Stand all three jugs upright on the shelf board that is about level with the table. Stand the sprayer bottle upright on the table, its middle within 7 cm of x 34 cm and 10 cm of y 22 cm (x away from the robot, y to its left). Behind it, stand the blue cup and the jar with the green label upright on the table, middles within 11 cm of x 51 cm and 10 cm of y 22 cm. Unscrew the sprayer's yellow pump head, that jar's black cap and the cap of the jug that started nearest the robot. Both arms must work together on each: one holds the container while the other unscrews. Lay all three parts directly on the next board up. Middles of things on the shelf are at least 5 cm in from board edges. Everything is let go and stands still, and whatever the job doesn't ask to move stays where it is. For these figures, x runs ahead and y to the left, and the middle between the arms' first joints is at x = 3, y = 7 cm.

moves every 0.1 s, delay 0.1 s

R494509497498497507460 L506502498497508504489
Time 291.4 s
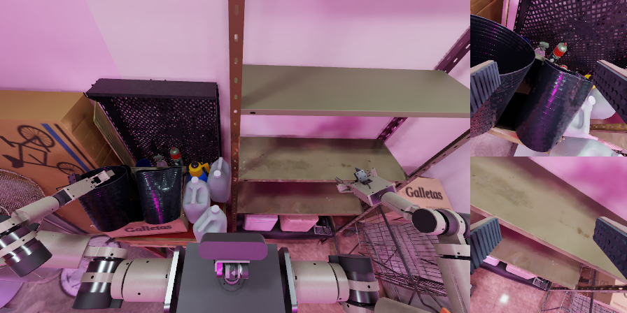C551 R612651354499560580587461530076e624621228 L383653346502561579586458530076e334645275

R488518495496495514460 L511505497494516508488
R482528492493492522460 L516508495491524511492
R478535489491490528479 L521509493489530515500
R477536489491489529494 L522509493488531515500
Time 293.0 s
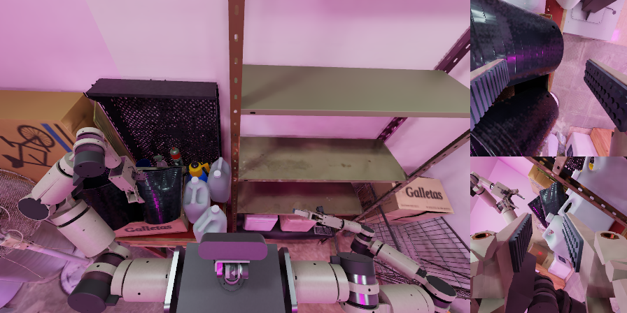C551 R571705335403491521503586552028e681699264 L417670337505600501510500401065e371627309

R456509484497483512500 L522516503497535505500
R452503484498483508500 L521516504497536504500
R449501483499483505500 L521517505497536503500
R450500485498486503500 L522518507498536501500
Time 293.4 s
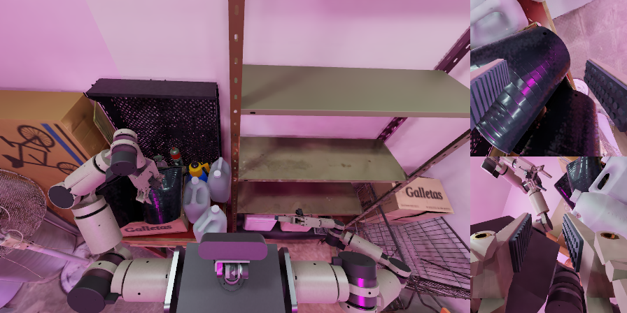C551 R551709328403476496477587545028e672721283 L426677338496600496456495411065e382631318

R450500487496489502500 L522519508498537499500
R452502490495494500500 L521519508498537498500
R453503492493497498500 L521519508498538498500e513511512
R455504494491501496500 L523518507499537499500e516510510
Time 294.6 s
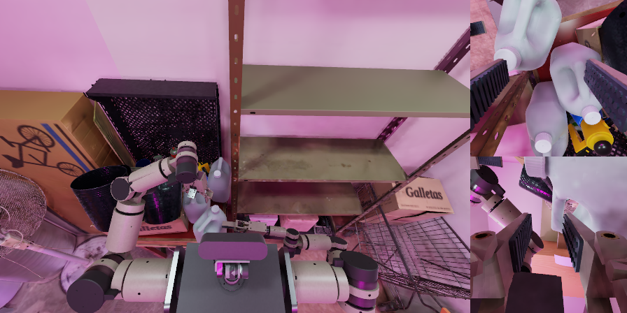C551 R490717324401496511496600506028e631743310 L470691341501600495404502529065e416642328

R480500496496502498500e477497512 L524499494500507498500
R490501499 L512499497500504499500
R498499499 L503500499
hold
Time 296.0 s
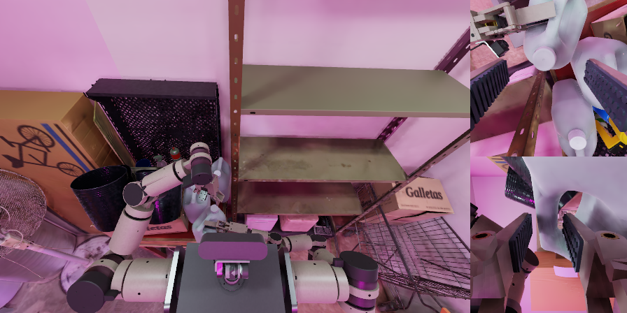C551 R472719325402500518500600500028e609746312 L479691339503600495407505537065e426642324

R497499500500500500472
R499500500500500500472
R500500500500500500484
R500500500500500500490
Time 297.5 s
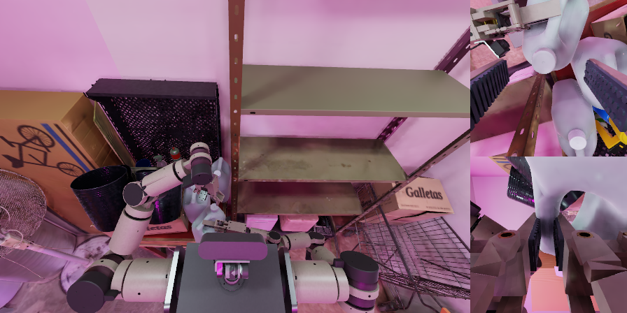C551 R470716325402500518500600500011e607744315 L479691339503600495407505537065e426642324

hold
R500500500501499498490 L502503502
R499500501502499497490 L504506504
R499499502504499496490 L504506504
R499500502506498494490 L504505503
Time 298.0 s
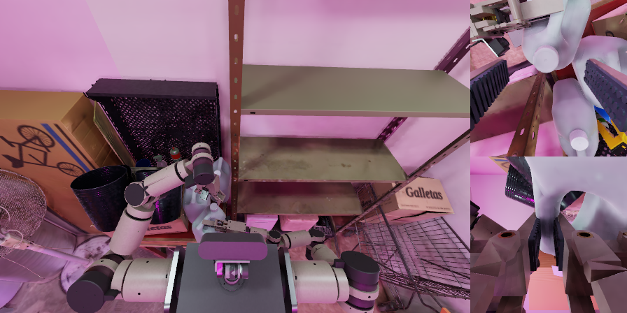C551 R470716325401502517503600502011e607741318 L480692340503600495407505537065e427643324

R500500502505498496490 L502503501
R500500501503498497490
Le500496496
Le500495496
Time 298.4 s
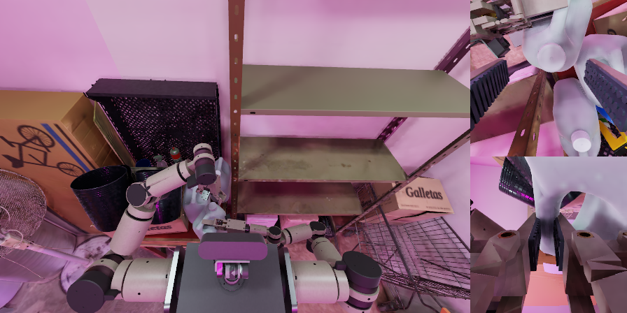C551 R470716326401507514508599507011e608735324 L481694341503600494407505537065e428643324

hold
hold
hold
hold
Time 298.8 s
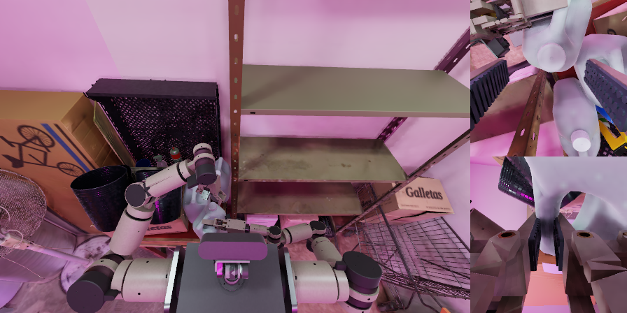C551 R470716326401507514508599508011e608734325 L481693341503600495407505537065e427642323

hold
hold
hold
L499510501
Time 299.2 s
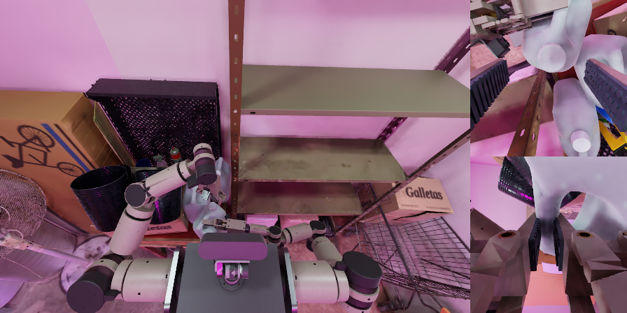C551 R470716326401507514509599508011e608734325 L481694341503600495407505537065e427642324

L497519503
L497525502
L499530499
L499522499
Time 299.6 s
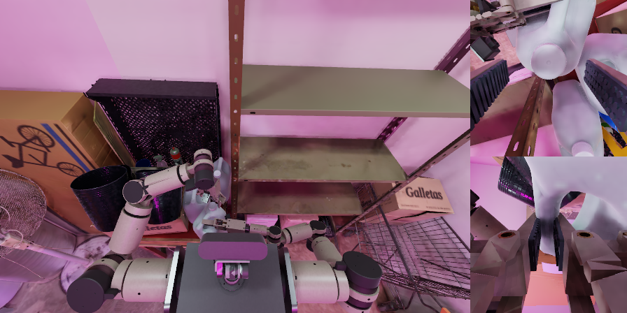C551 R470716326401507514509599508011e608734325 L481701342503600495407505537065e423645327

L499513500
L500507500500499500460
L500502500500499500460e499496498
L499500500500500500460e500495497
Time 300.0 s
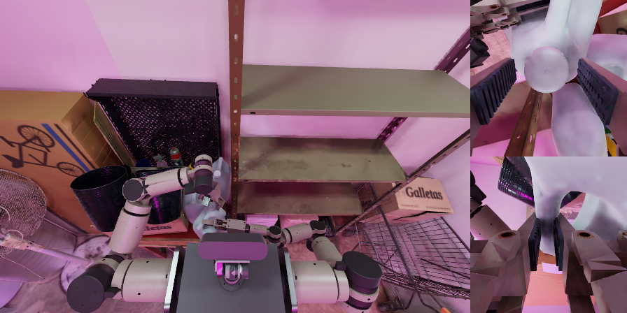C551 R470716326401507514509599508011e608734325 L481708341503600495407505537046e420648330

L499499500500500501464
L500500500500500501464
L500500500500500500464
hold
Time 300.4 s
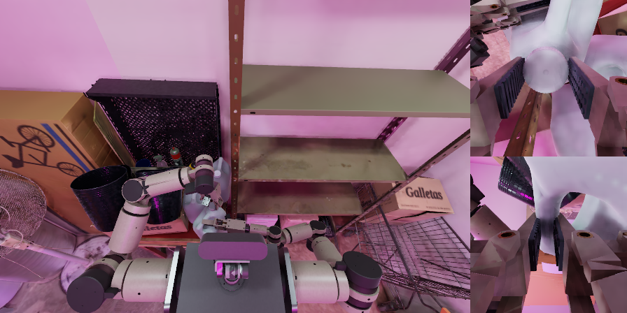C551 R470716326401507514509599508011e608734325 L481708341503600495407505536038e420647329

hold
L500500500499489499490
L500500500498479498490
L500500500497467498490
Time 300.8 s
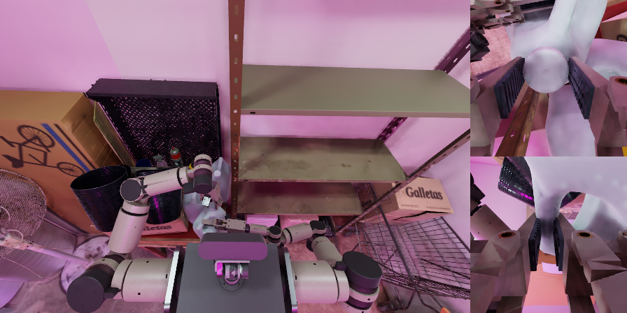C551 R470716326401507514509599508011e608734325 L481708341505600494403506525038e418646330

L500500500497457497490
L500499501497457496490
L500498501496457497490
L500498500496456497490
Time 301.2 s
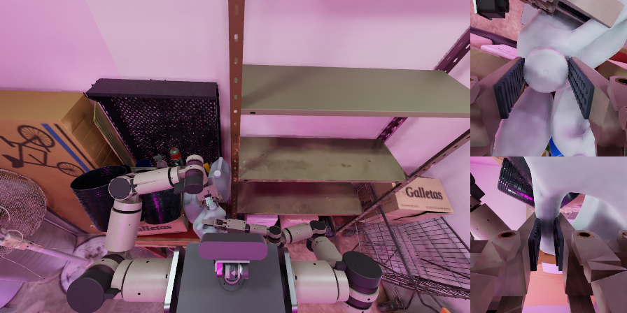C551 R470716326401507514509599508011e608734325 L481708341514599495408511462038e410643330

L499498501497456496490
L499498501497457497490
L499498501496457497490
L499498501496456496490
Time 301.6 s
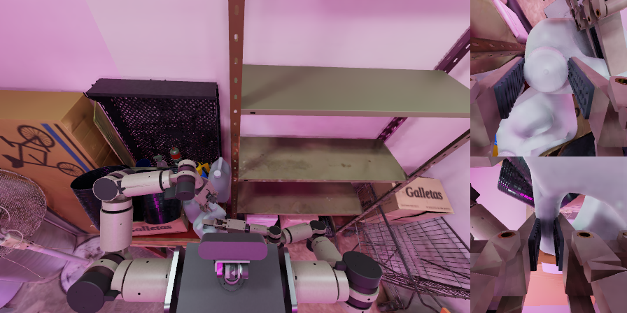C551 R470716326401507514509599508011e608734325 L481707341520598500447511416038e404637326

L499498501497456497490
L499498501497457497490
L499497501497457497490e504483481
L499497501496456497490e509485480
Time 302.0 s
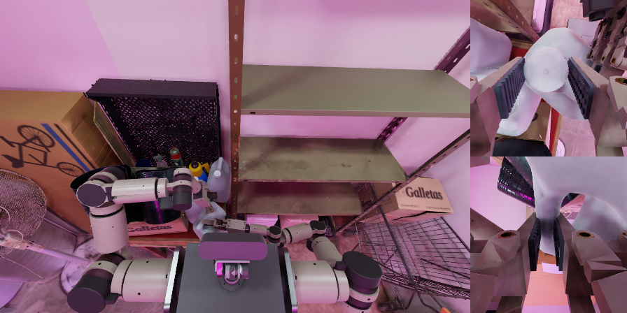C551 R470716326401508514509599508011e608734325 L481706341523597511523506403038e402627317

L500498501496457497490
L500498501497457497490
L500498501497456497490
L499498501497456497490e517495486
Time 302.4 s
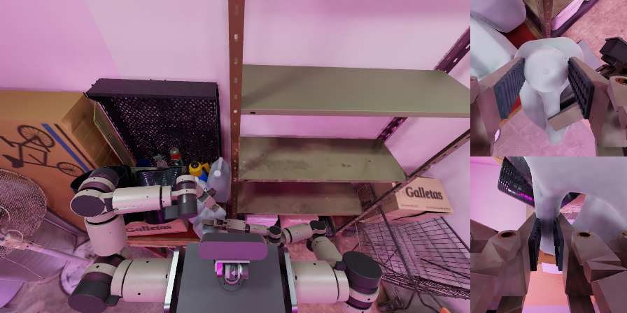C551 R470716326401507514509599508011e608734325 L481705341517597519580497440038e408621307

L499498501497457497490e516499492
L500499500496457496490
L500498501497456497490
L500498501498469498490e514504500
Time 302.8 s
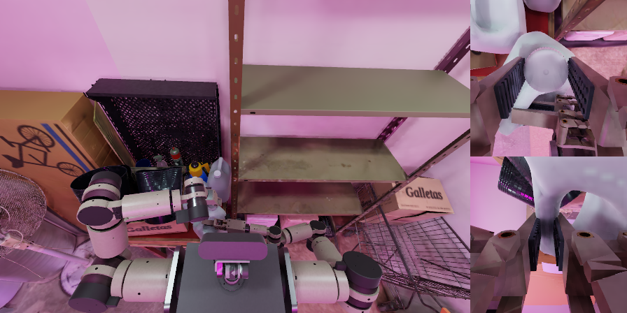C551 R470716326401507514509599508011e608734325 L480705342509597522600491498038e415619301

L501499500499481499490e503506511
L501494499499491499490
L500487499
L500487499
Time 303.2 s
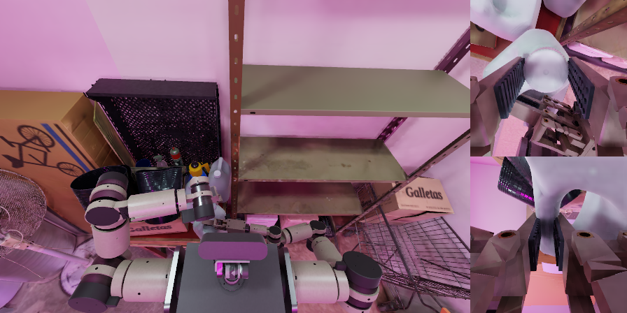C551 R470716326401507514509599508011e608734325 L480702342504598522595489531038e419620302

L500489499e494505513
L500494500e495506514
hold
hold
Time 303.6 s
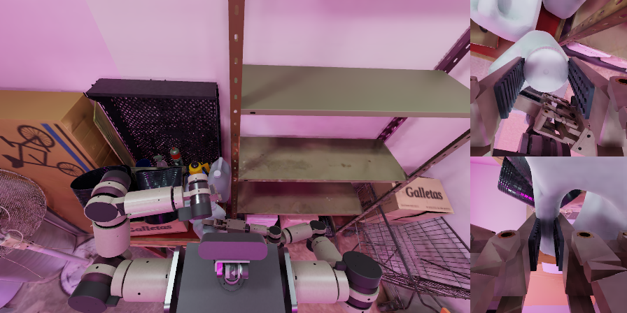C551 R470716326401507514509599508011e609734325 L480699341504598522595489531038e417621304

hold
R515500503499498500490 L498490511503506501490
R530499506498496501490 L496480522505512502490
R546499511497494501490 L494469533508519502490
R558498514496492501490 L492461542511525502490
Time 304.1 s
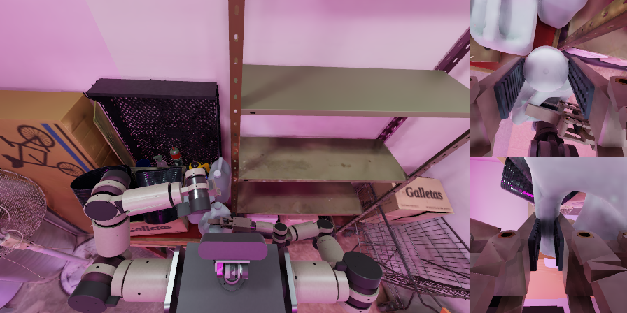C551 R479715327401506509507600506011e620731326 L478692349505596527598490516038e415622306

R560499517497494500490 L495463544512526501490
R560500518497496500490 L499468544512526501490
R560501520498500501490 L507476544512525499490
R560503522499504501490 L513482544512525497490
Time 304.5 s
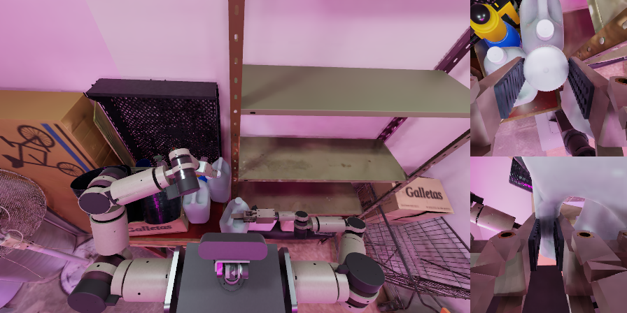C551 R506714333400505499505600501011e648718321 L477677368518590541596493473038e408624312

R559504522499508501490 L518489545512526495490
R558505524499512500490 L524495545512526493490
R558505524500513500490 L525499544511525493490
R558505524500513501490e527503444 L526500544511524493490
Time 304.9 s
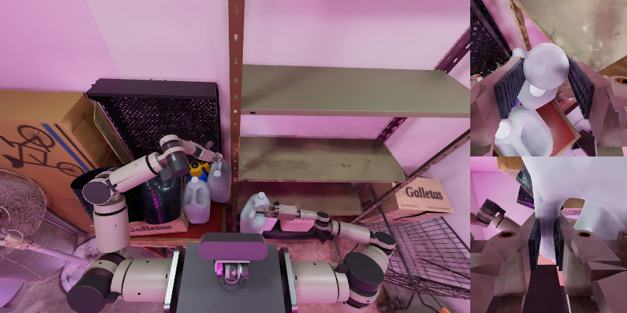C551 R529715341401504510504600499011e667713305 L485672386540580545579495439038e402631321

R559505524500513501490e521502445 L529505538510520494490
R558506525500514501490 L531510533508515494490
R558506525500514501490 L534515527506509495490
R558506524500513501490 L537519521504505495490
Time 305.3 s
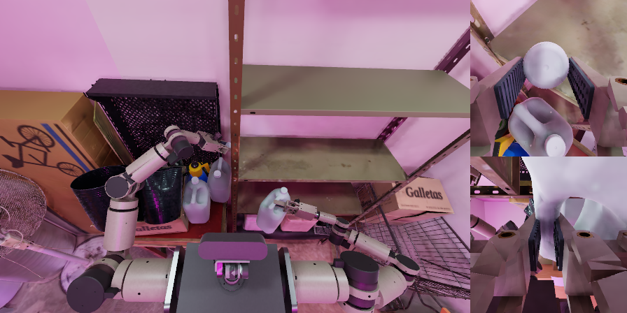C551 R558717353405501533501600500011e677711281 L500674405562566541555500416038e409646332

R557506525500512500490 L539523517503502495490
R557506525499512500490 L540526514502499496490
R557505526500513500490 L531524509501499497490
R557505526500513500490 L524522505
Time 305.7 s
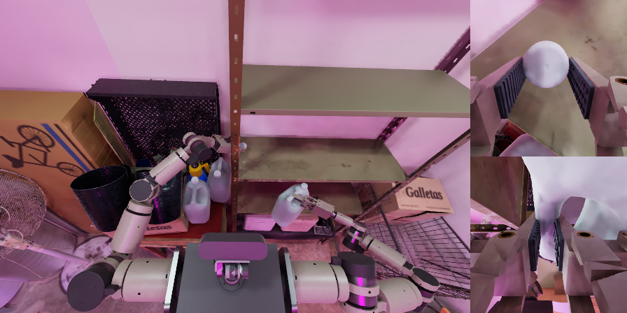C551 R584719365414500550500600500011e681704269 L517683413568560543553501415038e422656334

R556505526500512500490 L512514503
R556506527501512499490e501498492 L506508499e498502502
R556506527501512499490e500501494 L501503500500499500521
R555505527500512500490 L500501500500499500521e495499502
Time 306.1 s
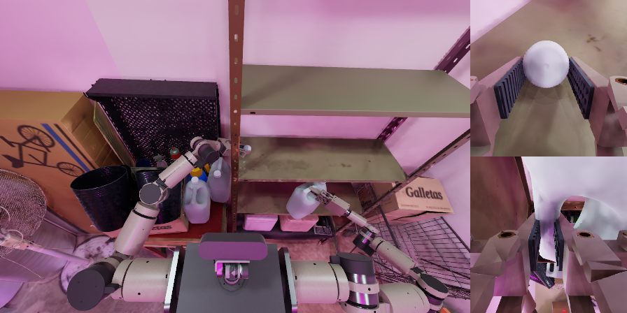C551 R609721377425500566501600501011e681701264 L522689414568559543554500416038e428661333

R555504527500512500490 L500500500500500500519
R556505527500512499490
R556505528500512499490 L490493498
R555504528501512500490 L481485496
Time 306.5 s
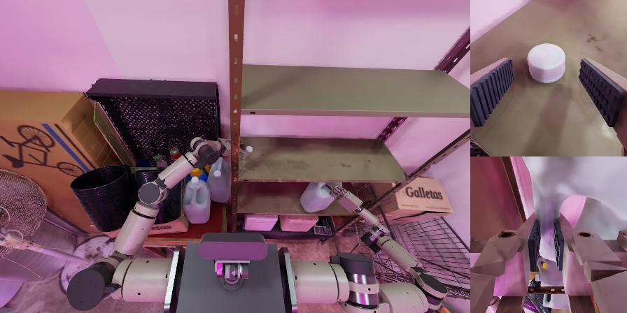C551 R634724389439501579502600501011e681702265 L521688413568559544554500416058e426659334

R549505525501510500490 L469484498498494501500
R543507522500509500490 L459487498495489502500
R528511516500506500490 L454496502491482505500
R513513510 L454507504488475507500
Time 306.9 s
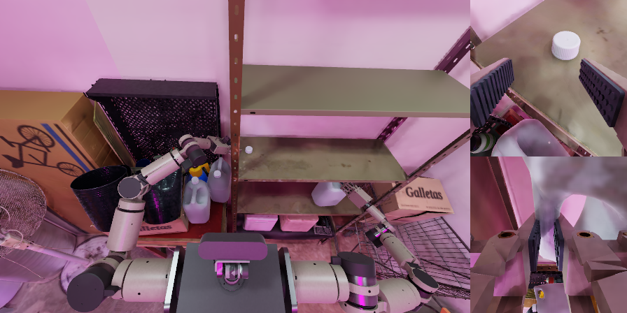C551 R655727399451500587503600501011e680707269 L506684412560564548565496424058e413651334

R506510506 L457509501488474506500
R502507504 L458510498488474506500
R500504502500500500514 L462510492488473505500
R500501500500500500514 L467510487488472503500
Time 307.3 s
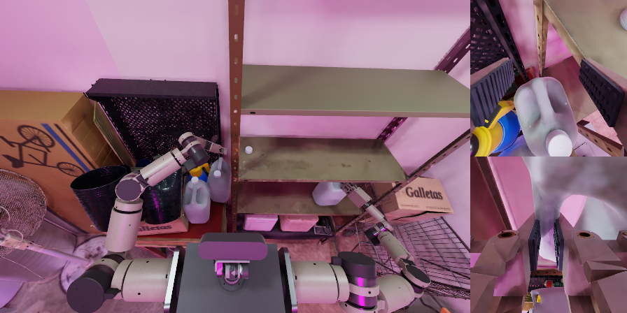C551 R657731402452500588503600502011e679710273 L486689412532579552590492458058e416644329

R500500500500500500511 L470511481489472502500
L474512476490472500500
R503500494 L475512475490472499500
R506500489 L475512473489472500500
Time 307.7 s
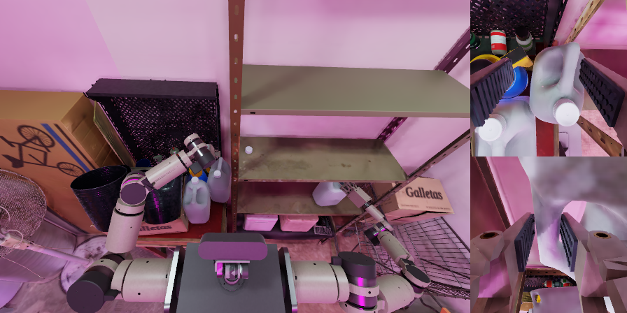C551 R658731401452500588503600502023e679710272 L472694403508589546599490503058e422641325

R510499482 L475511472489472500500
R514498475 L476511472489472499500
R518499469 L476512473489472499500
R519499466 L476513473490472500500
